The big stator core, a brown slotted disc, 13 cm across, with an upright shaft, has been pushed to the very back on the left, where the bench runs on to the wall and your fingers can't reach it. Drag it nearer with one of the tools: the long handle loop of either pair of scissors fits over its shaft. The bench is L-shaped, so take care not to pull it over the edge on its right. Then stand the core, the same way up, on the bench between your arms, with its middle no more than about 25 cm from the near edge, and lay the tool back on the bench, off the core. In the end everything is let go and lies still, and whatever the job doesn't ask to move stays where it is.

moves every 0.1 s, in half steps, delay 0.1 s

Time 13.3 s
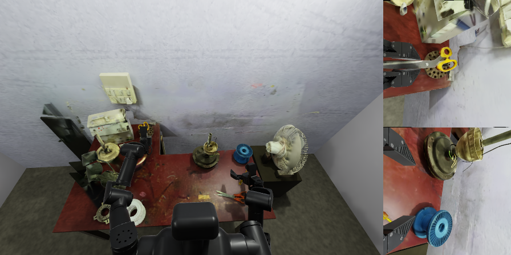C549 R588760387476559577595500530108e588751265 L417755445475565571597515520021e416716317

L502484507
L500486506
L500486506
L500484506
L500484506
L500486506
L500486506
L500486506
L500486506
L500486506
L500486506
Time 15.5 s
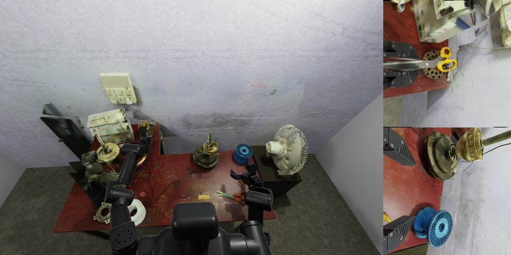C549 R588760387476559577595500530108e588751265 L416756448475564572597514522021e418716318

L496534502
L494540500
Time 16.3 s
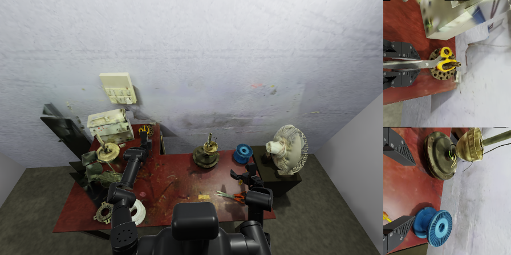C549 R588760387476559577595500530108e588751265 L415772446476564573597513521021e419721315

L511504456501500490490
L512502451502500489490
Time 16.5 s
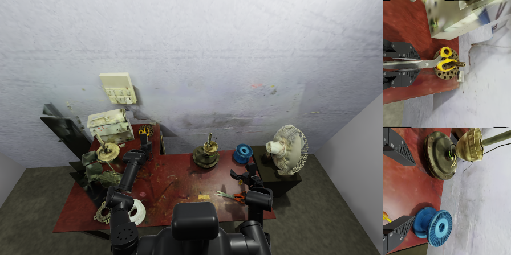C549 R588760387476559577595500530108e588751265 L415772443477564573597510522021e416723312

L516508447502502486490
L518512440501502487490
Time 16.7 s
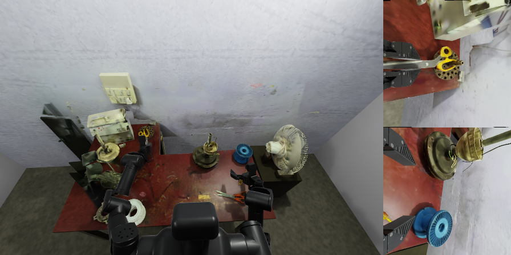C549 R588760387476559577595500530108e588751265 L416771439480564574597505522021e413726307

L515512434498500493490e484540441
L514512432e489540441
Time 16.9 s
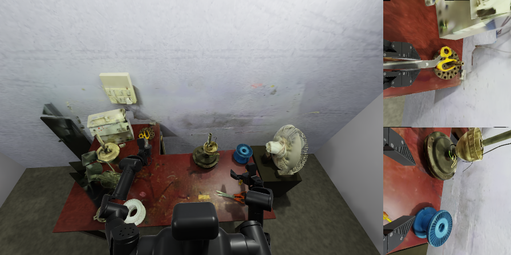C549 R588760387476559577595500530108e588751265 L418771432482564574597501522021e411731300

L514510429
L514508429
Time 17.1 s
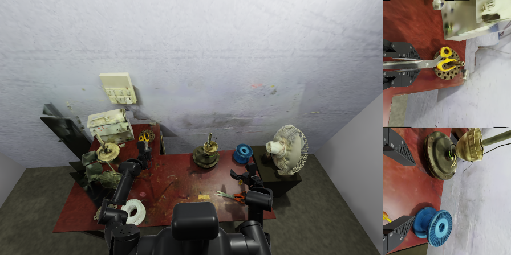C549 R588760387476559577595500530108e588751265 L420772425483565574597500523021e409734295

L513508430
L513508430
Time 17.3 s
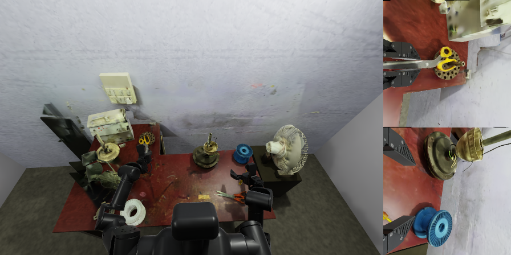C549 R588760387476559577595500530108e588751265 L421772418483565574597500523021e407736289

L513508430499502499490
L516508430
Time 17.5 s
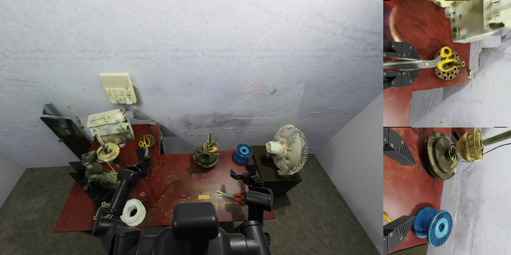C549 R588760387476559577595500530108e588751265 L422772412483565574598500522021e406738283

L516508430
L516508430
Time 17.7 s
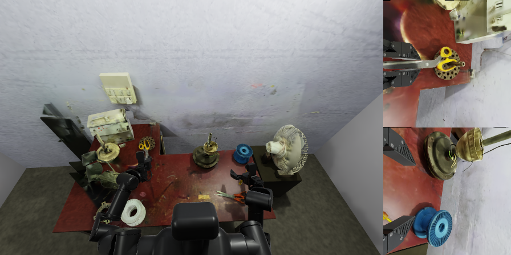C549 R588760387476559577595500530108e588751265 L423772407483565574597500522021e405739279

L513508430e498514438
L513508430e501514438
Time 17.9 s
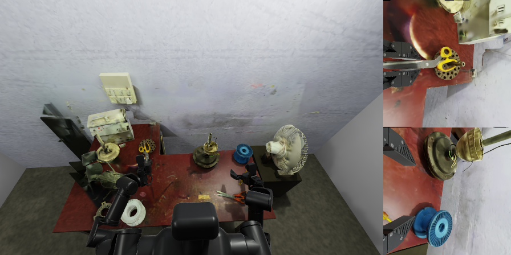C549 R588760387476559577595500530108e588751265 L425772399483565575598500522021e404740272

L516508430
L516508430
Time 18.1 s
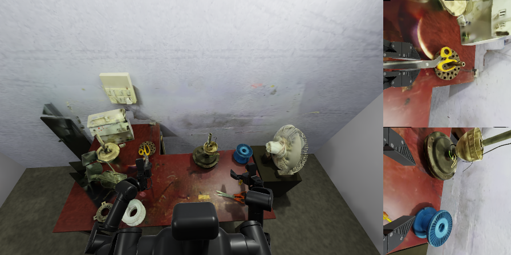C549 R588760387476559577595500530108e588751265 L426772394483565575597500522021e404741268

L516508430
L513508439
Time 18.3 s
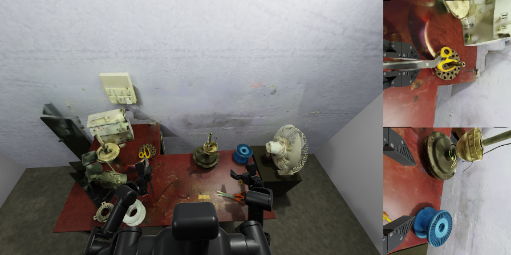C549 R588760387476559577595500530108e588751265 L427772387483565575597500522021e403741262

L512506449
L501498482
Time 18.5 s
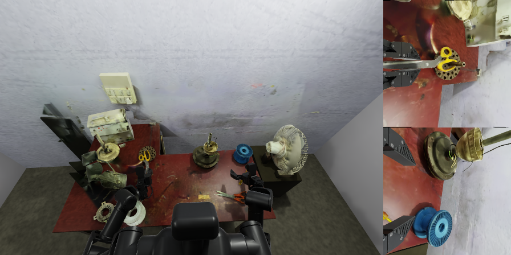C549 R588760387476559577595500530108e588751265 L428772382483565574598500522021e403741257

L492490509
L491462513
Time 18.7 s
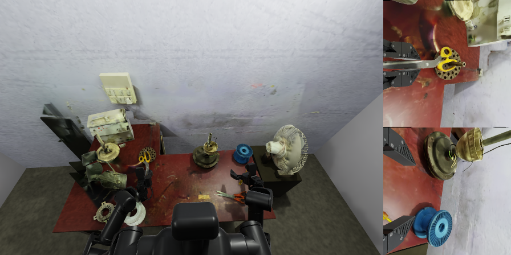C549 R588760387476559577595500530108e588751265 L429772381484565574598499522021e402740256

L492440506
L496424504
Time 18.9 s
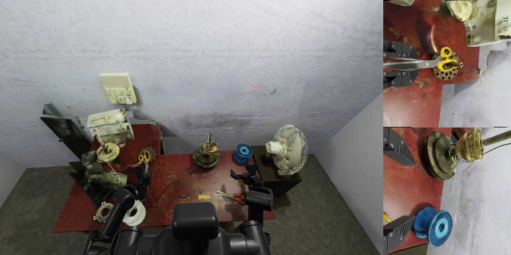C549 R588760387476559577595500530108e588751265 L428767382484566573598499522021e401740260

L496418504e500498530
L496430504e501498525
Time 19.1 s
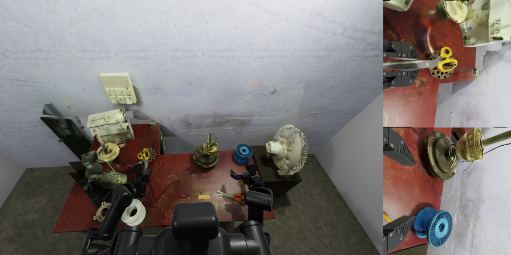C549 R588760387476559577595500530108e588751265 L428759381484566573598500522021e401739263

L497446506
L499474501
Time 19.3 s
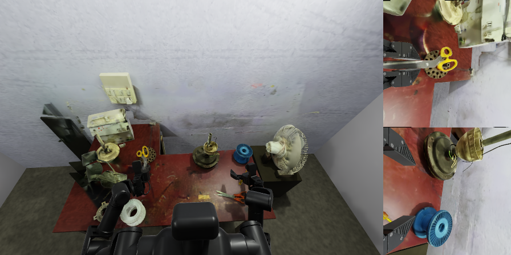C549 R588760387476559577595500530108e588751265 L428755382484566574598499522021e401739265

L496490502
hold
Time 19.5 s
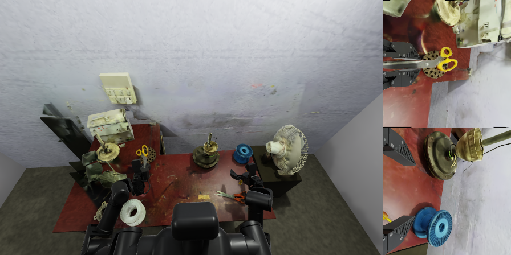C549 R588760387476559577595500530108e588751265 L428753382484565574598499522021e401739266

hold
L520500496500510500490
L542500496500518500490
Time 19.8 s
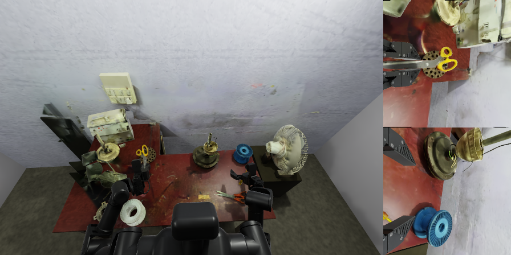C549 R588760387476559577595500530108e588751265 L429753382485565574598499521021e400739266

L556504495500524500490
L565508495500526500490
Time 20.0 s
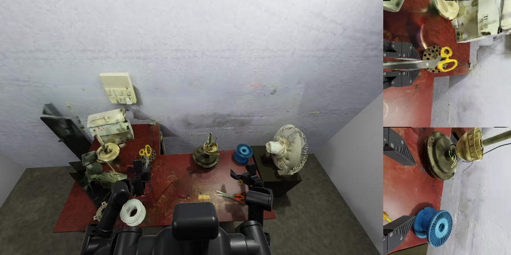C549 R588760387476559577595500530108e588751265 L435753382493565575599499511021e400738266

L558524496501524501490
L554538495501522501490
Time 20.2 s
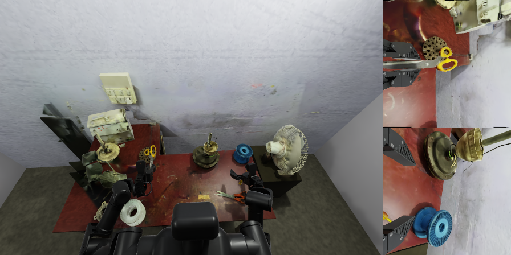C549 R588760387476559577595500530108e588751265 L441754382499564577600499502021e400738266

L545552490497518500490
L541556491497516500490
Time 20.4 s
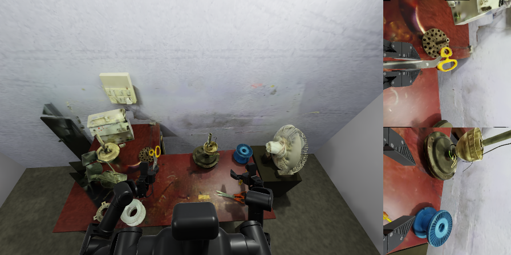C549 R588760387476559577595500530108e588751265 L446759381504564576600499495021e400738265

L535560494497514500490
L537562493499514499490
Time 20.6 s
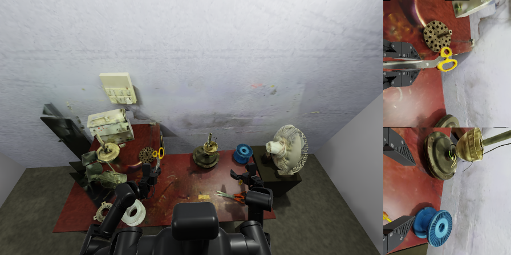C549 R588760387476559577595500530108e588751265 L449765381508564576600499490021e400739263

L535562492499514499490
L534560490497512500490
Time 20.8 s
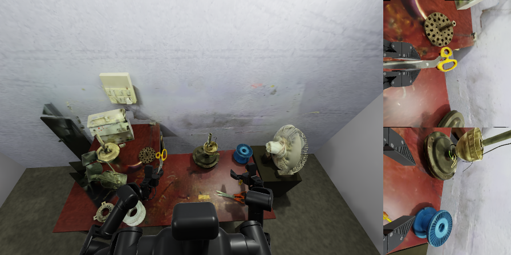C549 R588760387476559577595500530108e588751265 L453770381512564576599499485021e400739262

L521540492497508500490e508508494
L518532495497506500490
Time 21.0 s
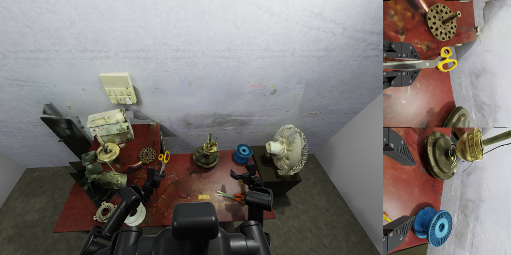C549 R588760387476559577595500530108e588751265 L455774381514564575598499482021e401739262

L517532497500506500490
L520534496500506500490
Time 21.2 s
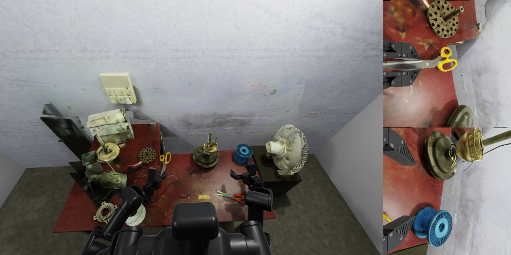C549 R588760387476559577595500530108e588751265 L457777381516564575598500480021e401740261

L514530494499506499490
L510524495
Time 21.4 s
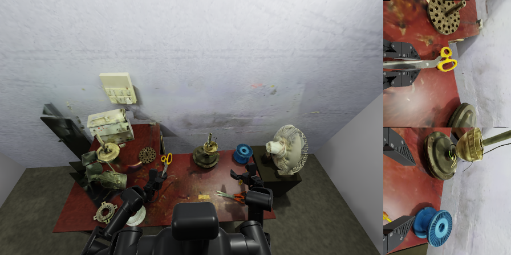C549 R588760387476559577595500530108e588751265 L459780380518564574597499478021e401740261

L503520497
L504520496
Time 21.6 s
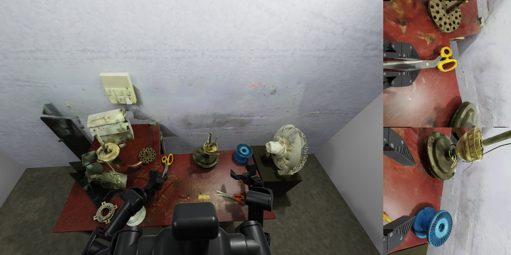C549 R588760387476559577595500530108e588751265 L458781381518564575597499477021e401740261

L504518498
L504518498
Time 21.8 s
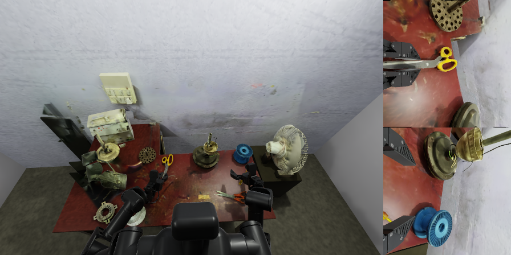C549 R588760387476559577595500530108e588751265 L459784380518564574597499477021e402740260

L506516497
L504512496
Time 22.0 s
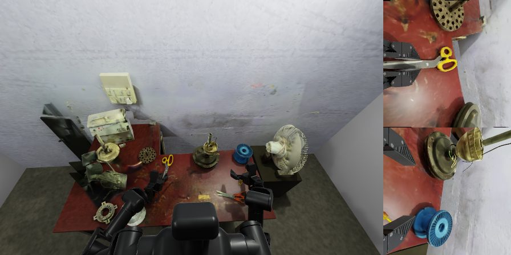C549 R588760387476559577595500530108e588751265 L459785381518564574597499477021e402740260

L503506497
L503506497
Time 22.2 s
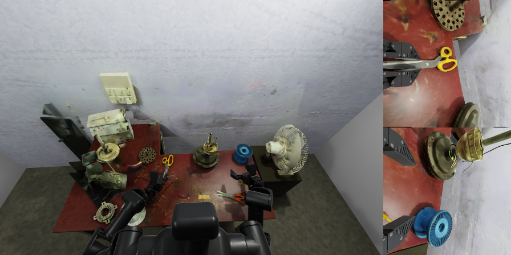C549 R588760387476559577595500530108e588751265 L459785381518564575597499477021e402740260

L503506497
L503506497
L503506497
L503506497
L501504496
L501504496
L501504496
L501504496
L501504496
L501504496
L501504496
L501502499
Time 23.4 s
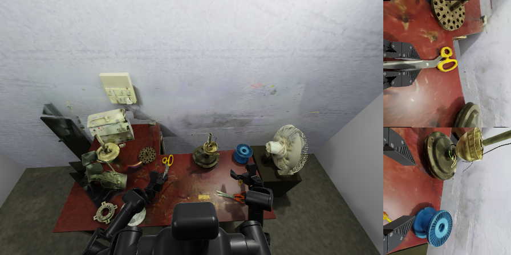C549 R588760387476559577595500530108e588751265 L459786380518564574597499477021e402740260

hold
L501500499499502501519
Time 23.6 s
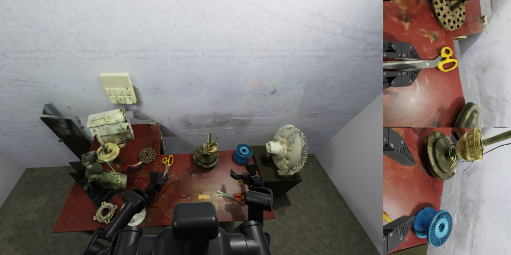C549 R588760387476559577595500530108e588751265 L459786380518564574597499477021e402740260

L501500499499502501519
L500498503500500500516
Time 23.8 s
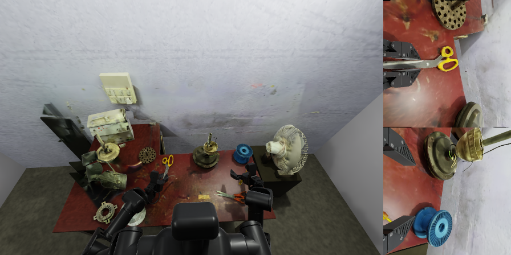C549 R588760387476559577595500530108e588751265 L459786380519565573597499476032e402740260

L497496503501500501507
L496496504
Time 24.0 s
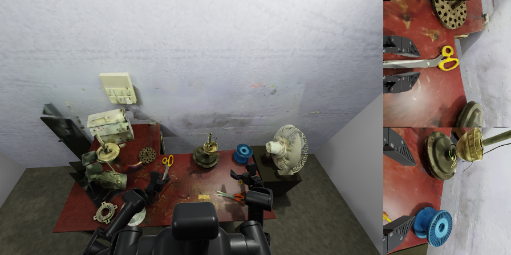C549 R588760387476559577595500530108e588751265 L459786380519565573597499476037e402740260

L497496506
L499496504
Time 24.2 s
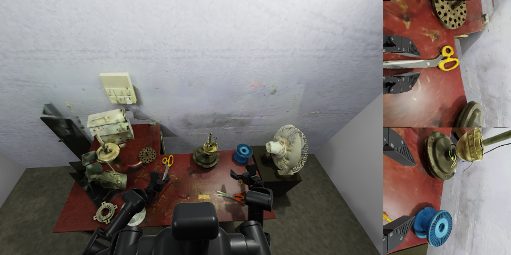C549 R588760387476559577595500530108e588751265 L459786380519565573597499476038e402740260

L497496503
L489474509500496500505
L482452513500494500505
L452428537503488503507
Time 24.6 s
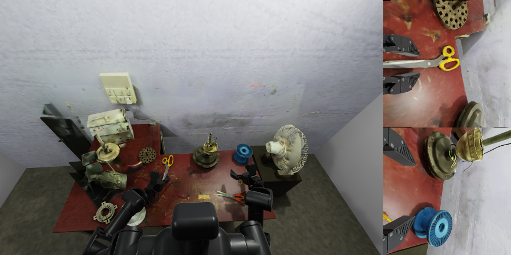C549 R588760387476559577595500530108e588751265 L459785379518567572597498477041e402740261

L427424552500482506505
L421424558500480506506
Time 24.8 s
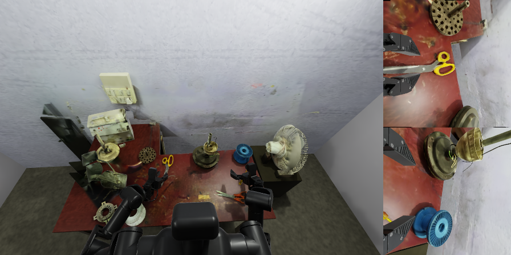C549 R588760387476559577595500530108e588751265 L452777383512568572599500483045e402740265

L426430554500480503500
L431450548500482503505
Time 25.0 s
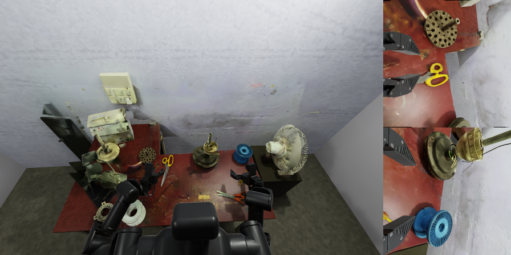C549 R588760387476559577595500530108e588751265 L445771388507569572599501489048e402739270

L435466546499482504500e514500541
L439482542497484503505e514500538
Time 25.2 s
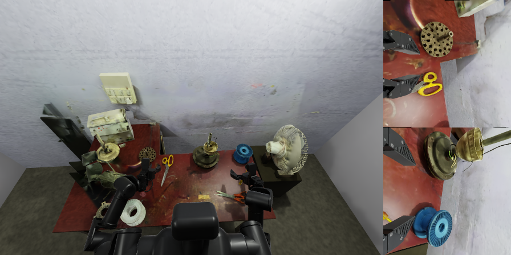C549 R588760387476559577595500530108e588751265 L438768392501570571600503495051e403739274

L442486542499486501500
L459492527500490503500
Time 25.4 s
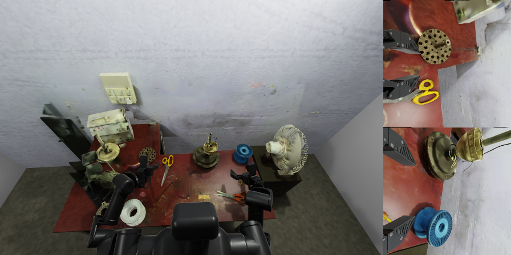C549 R588760387476559577595500530108e588751265 L435768395499571571600503499053e404739277

L468494525501492501500
L467496527501494501500
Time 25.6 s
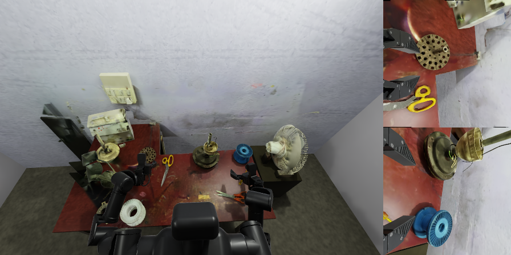C549 R588760387476559577595500530108e588751265 L430767398496571570600504502054e404738279

L468496528500494500500
L475496521
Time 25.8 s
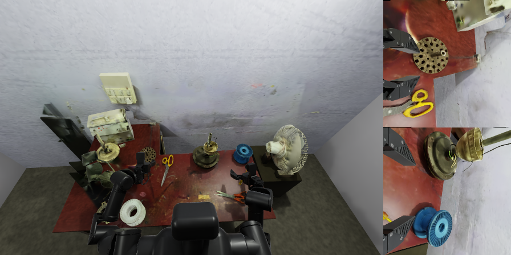C549 R588760387476559577595500530108e588751265 L428768400495571570600503503054e404738280

L481496518
L482498516
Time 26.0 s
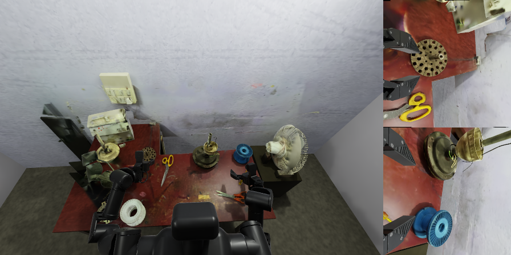C549 R588760387476559577595500530108e588751265 L426768401495571570600503504054e404737281

L482496516
L484496515
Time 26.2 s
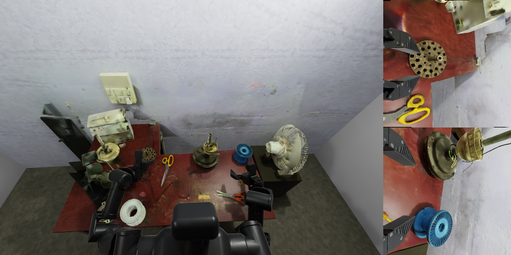C549 R588760387476559577595500530108e588751265 L425768403495571570600503504054e403736282

L484494515
L485496513
